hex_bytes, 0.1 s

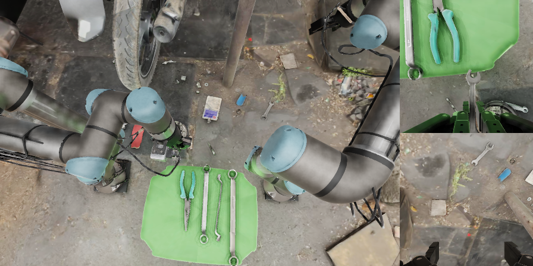R 458 591 640, -11 90 43, -97 -1 -22, 88. L -73 715 221, 15 99 -2, -98 15 16, 13. Camera 1049, 1 93 36, 100 -1 0

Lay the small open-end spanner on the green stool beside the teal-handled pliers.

80080080080080080000095184B8277AF8117C6FFE
